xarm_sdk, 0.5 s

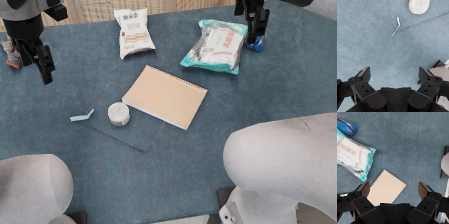R 326 -256 303, -1 0 -100, -100 0 1, 85. L 343 224 221, -23 9 -97, -81 -57 14, 85. Camera -200 5 852, 52 -9 -85, -17 -99 0
right.set_servo_cartesian([325.7, -256.4, 302.7, 179.2, -0.1, -90.2])
right.set_gripper_position(850)
left.set_servo_cartesian([343.2, 223.9, 220.8, 171.9, 11.8, -56.3])
left.set_gripper_position(850)

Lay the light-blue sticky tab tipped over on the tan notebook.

left.set_servo_cartesian([372.1, 196.9, 143.8, 170.6, 29.0, -19.1])
